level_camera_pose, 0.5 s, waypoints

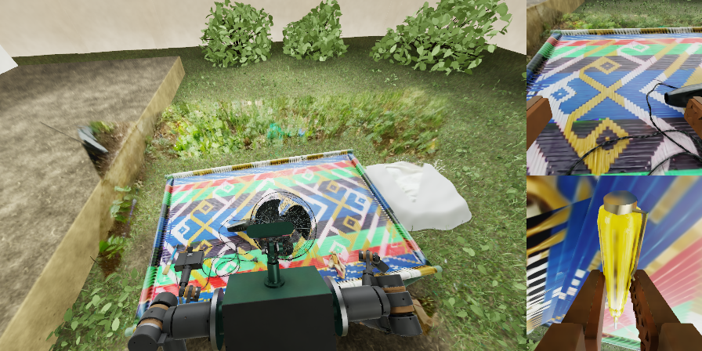R 703 1383 464, 40 90 16, -58 11 81, 12. L -451 1155 502, -10 34 94, 99 0 11, 72. Camera 1442, -2 73 68, 100 3 0
R676846366540590516442511581012 L387789375490534594599500511072

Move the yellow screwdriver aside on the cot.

R677855363541590516445510583000
